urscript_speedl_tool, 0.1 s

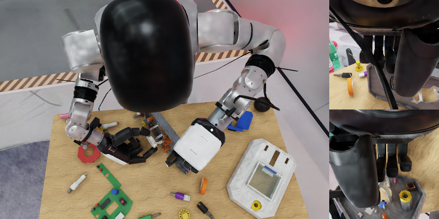R -45 639 166, 94 -18 30, 33 71 -61, 42, tips 7 80 205, -10 176 199, -14 78 131, -32 80 122, -51 87 115. L 49 592 128, -34 87 37, 72 -1 69, 3, tips -58 -108 197, -68 -151 184, -50 -79 119, -66 -79 108, -83 -84 96. Camera 895, 0 92 40, 100 0 0

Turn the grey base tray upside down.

speedl(in_tool([-0.003, -0.003, 0.002, 0.01, 0.00, 0.03]), a=5) # right
rq_move(208) # right
set_thumb([0.000, 0.000, 0.000]) # right
set_index([0.000, 0.000, 0.000]) # right
set_middle([0.000, 0.000, 0.000]) # right
set_ring([0.000, 0.000, 0.000]) # right
set_little([0.000, 0.000, 0.000]) # right
speedl(in_tool([-0.003, -0.003, -0.002, 0.01, -0.02, 0.01]), a=5) # left
rq_move(255) # left
set_thumb([0.000, 0.000, 0.000]) # left
set_index([0.000, 0.000, 0.000]) # left
set_middle([0.000, 0.000, 0.000]) # left
set_ring([0.000, 0.000, 0.000]) # left
set_little([0.000, 0.000, 0.000]) # left
